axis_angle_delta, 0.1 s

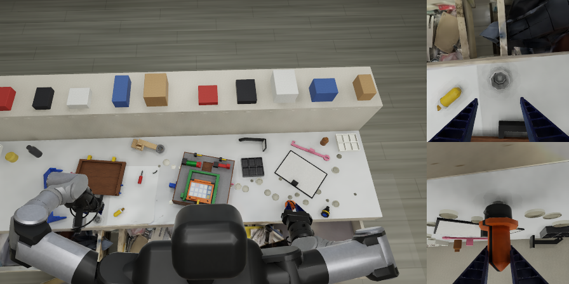R 277 -391 63, 72 -10 -69, 14 99 1, 26. L 270 467 68, -24 2 -97, 5 100 1, 55. Camera -1 -26 1341, 42 -2 -91, -4 -100 1

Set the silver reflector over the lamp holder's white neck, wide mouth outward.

right position: 0.0 0.0 0.0; gripper: 0.0
left position: -1.2 0.5 -0.7; rotation: 0.02 -0.82 0.57 7.9; gripper: 5.6
